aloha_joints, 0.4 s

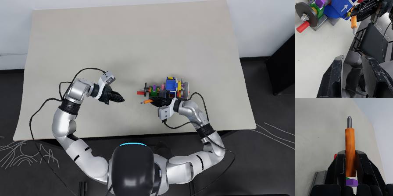R joints -25 -56 24 -9 10 -20 45, 296 -56 164, 34 87 -35, 65 5 76, 11. L joints -88 61 -58 19 -69 77 -67, 288 72 220, -6 -78 -62, -72 -40 58, 23. Camera -10 -36 1051, 34 0 -94, -1 -100 -1
[-1.535, 1.060, -1.014, 0.331, -1.206, 1.340, -1.172, 0.27, -0.445, -0.985, 0.416, -0.157, 0.173, -0.345, 0.783, 0.14]

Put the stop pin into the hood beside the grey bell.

[-1.590, 1.088, -1.120, 0.353, -1.238, 1.289, -1.203, 0.29, -0.309, -1.215, 0.219, 0.122, 0.406, -0.613, 0.984, 0.00]
